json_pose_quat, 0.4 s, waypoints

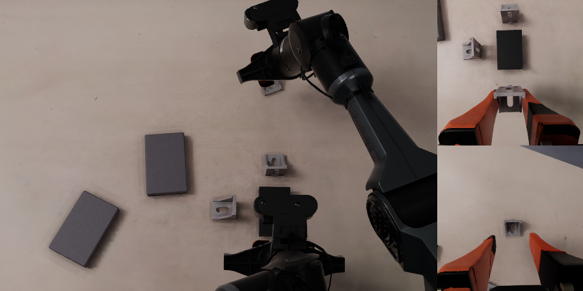R 522 -98 88, 32 13 -94, 37 -93 0, 51. L 207 -87 83, 33 -3 -94, -4 -100 1, 34. Camera 60 5 899, 37 0 -93, -1 -100 0
{"right": {"position": [0.522, -0.098, 0.088], "rotation": [0.035, -0.967, -0.184, -0.172], "gripper": 0.051}, "left": {"position": [0.207, -0.087, 0.083], "rotation": [0.010, 0.985, -0.017, 0.169], "gripper": 0.034}}

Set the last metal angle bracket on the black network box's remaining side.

{"right": {"gripper": 0.052}, "left": {"position": [0.210, -0.086, 0.078], "rotation": [0.001, 0.985, -0.019, 0.172], "gripper": 0.000}}
